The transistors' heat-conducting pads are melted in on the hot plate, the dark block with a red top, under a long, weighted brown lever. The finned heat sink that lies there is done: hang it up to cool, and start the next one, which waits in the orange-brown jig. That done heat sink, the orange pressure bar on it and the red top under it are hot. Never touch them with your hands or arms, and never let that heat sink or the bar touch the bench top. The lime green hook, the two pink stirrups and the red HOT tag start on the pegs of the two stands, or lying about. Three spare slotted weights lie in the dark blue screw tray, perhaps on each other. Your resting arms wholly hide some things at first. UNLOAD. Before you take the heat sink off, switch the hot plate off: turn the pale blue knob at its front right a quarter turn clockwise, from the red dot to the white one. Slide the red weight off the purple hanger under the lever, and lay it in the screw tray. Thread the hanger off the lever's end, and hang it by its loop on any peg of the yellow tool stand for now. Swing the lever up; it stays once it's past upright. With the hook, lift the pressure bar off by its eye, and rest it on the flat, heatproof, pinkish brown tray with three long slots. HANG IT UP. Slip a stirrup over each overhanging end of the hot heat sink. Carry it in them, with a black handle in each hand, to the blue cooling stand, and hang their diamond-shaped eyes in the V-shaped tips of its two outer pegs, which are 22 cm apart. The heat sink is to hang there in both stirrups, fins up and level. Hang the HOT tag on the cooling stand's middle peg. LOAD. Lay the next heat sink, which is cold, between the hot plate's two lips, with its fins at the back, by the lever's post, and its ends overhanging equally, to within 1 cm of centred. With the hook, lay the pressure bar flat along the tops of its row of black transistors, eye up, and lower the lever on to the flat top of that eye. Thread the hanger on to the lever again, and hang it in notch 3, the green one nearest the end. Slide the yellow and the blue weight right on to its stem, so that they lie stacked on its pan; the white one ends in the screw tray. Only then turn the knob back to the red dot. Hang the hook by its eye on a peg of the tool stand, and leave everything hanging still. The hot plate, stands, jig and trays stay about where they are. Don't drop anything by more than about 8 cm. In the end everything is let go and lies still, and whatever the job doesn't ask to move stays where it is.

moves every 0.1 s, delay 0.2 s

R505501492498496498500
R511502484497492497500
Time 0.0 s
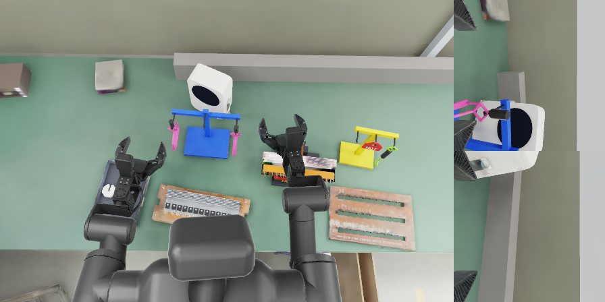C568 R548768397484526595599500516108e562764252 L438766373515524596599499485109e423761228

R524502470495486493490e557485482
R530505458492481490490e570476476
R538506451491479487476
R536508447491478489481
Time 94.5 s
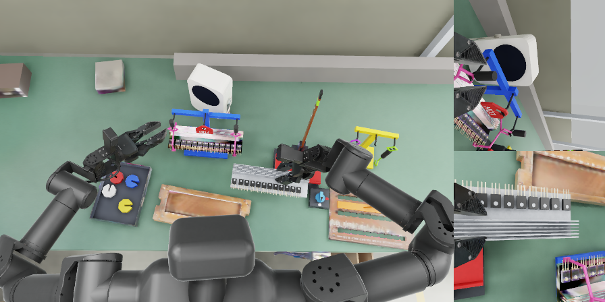C568 R551790349457590505512500599029e620700277 L451763379574520564566498425031e376732258

R544507522
R541509522500500499490
R533510518e496511506
R527510514e495512507
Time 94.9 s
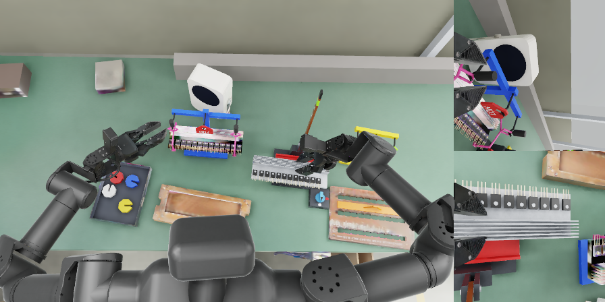C568 R569791358458591505511499599029e620700276 L451763379574520564566498425031e376732258

R517507510
R513505508
R507503504
R503502502
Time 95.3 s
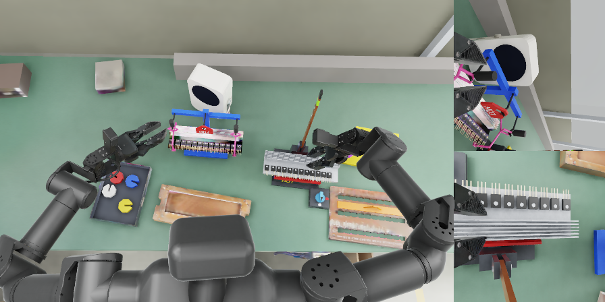C568 R578794363458591505510499599029e619703279 L451763379574520564566498425031e376732258

hold
hold
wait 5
R496503500
R493506500
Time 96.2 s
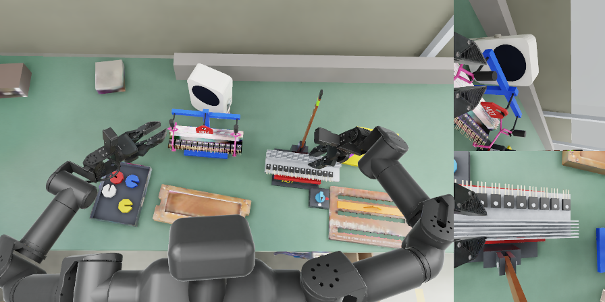C568 R579794364458591505511500599029e618704280 L451763379574520564566498425031e376732258

R492506501500499499490
R494507500
R496508499
R499506499
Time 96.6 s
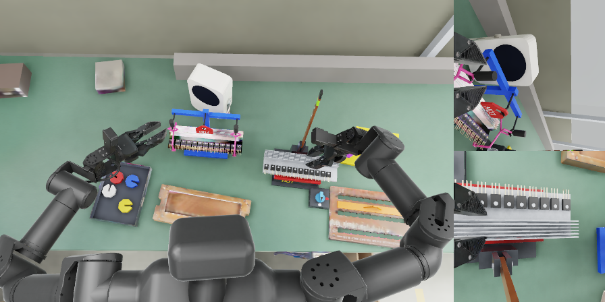C568 R577796364459591505511500599029e618704280 L451763379574520564566498425031e376732258

R501507499
R501508500
R500507499
R500504499500500499514
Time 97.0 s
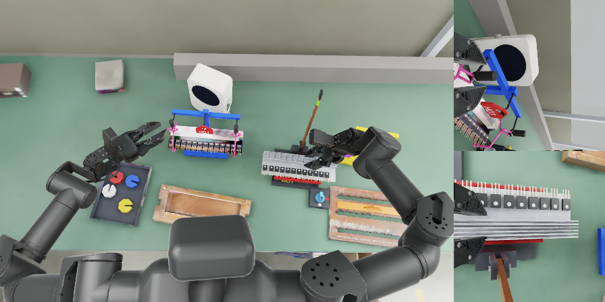C568 R577798364459591504511500599029e617705281 L451763379574520564566498425031e376732258

R500502499500500499505
hold
R501503498
R502503498
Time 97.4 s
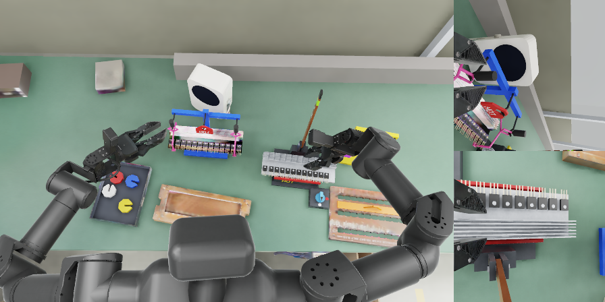C568 R576799364459591505510500599034e617706281 L451763379574520564566498425031e376732258

R502503498
R501502498
R501501499
hold
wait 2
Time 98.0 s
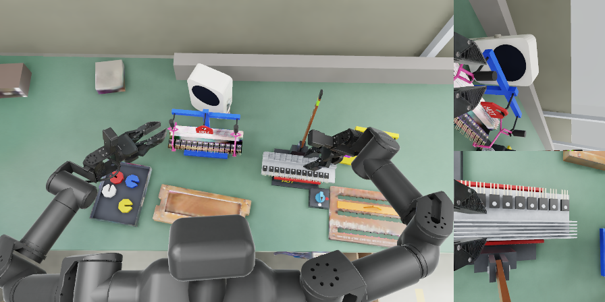C568 R576799364460591504510500599034e617705281 L451763379574520564566498425031e376732258

R504493499500500500504
R507486499
R508480495
R507477491
R509480491501502501500
R510484493502504502500
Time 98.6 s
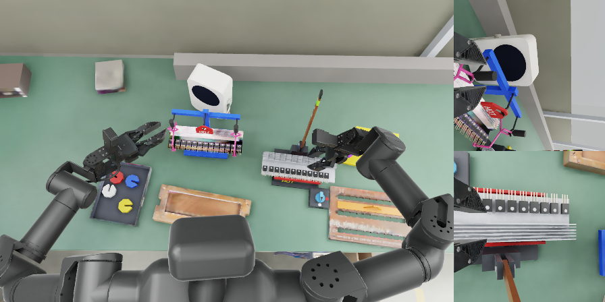C568 R579794362460592504510500599037e619703278 L451763379574520564566498425031e376732258

R516490496504510503500
R520494498505515504500
R530496495506521505500
R535495494508525506500
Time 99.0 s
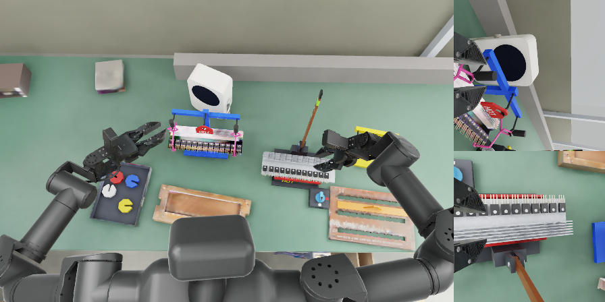C568 R585788360457589515524495597037e623697269 L451763379574520564566498425031e376732258

R541496490509528506500
R539497488509528507500
R539498487508527507500
R539498488508527507500
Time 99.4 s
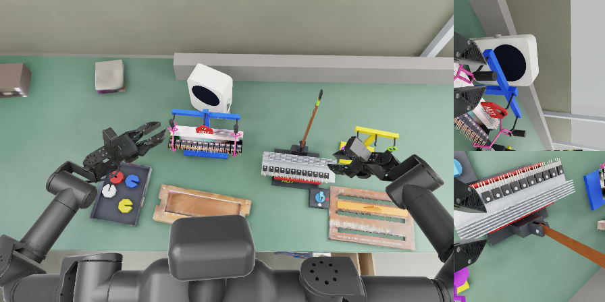C568 R598785360459581541557487581037e626691257 L451763379574520564566498425031e376732258

R538498489508528508500
R538498489508528508500
R538498491508527507500
R538498494509527507500
